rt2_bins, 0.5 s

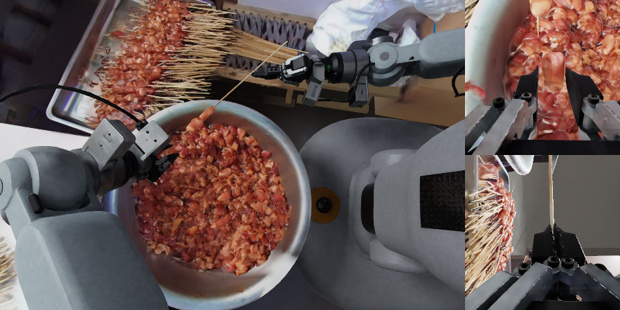R 328 -266 447, 98 18 0, 0 0 100, 2. L 489 -72 449, -31 -35 -88, -75 66 0, 24. Camera 350 40 1076, 2 -18 -98, -99 -10 0

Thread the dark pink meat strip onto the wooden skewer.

0 128 128 128 128 128 128 255 134 123 130 128 128 128 196
